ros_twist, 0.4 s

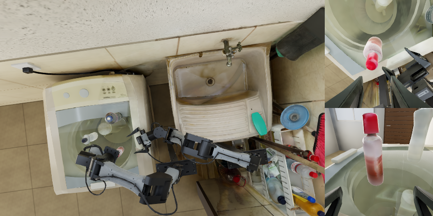R 156 407 132, -28 96 -5, 96 29 2, 96. L 130 489 277, 1 -3 -100, 86 -50 3, 38. Camera 287 228 1379, 4 -1 -100, -14 -99 0

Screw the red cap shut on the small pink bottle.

right_twist: {linear: {x: -0.001, y: 0.001, z: 0.002}, angular: {x: -0.01, y: 0.00, z: 0.00}}
right_gripper: {position: 0.097}
left_twist: {linear: {x: 0.000, y: -0.002, z: 0.001}, angular: {x: -0.01, y: -0.01, z: -0.02}}
left_gripper: {position: 0.037}
